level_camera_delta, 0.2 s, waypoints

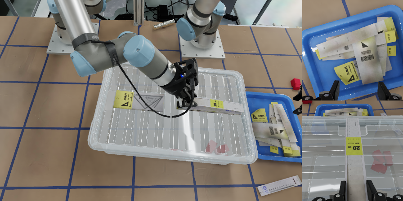R 190 605 349, 66 75 -5, -8 0 -100, 34. L 605 636 356, 1 100 -1, -35 -1 -94, 62. Camera 830, 5 87 49, 100 -6 0

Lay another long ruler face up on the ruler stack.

R500513501500499500466 L564571513499558498490
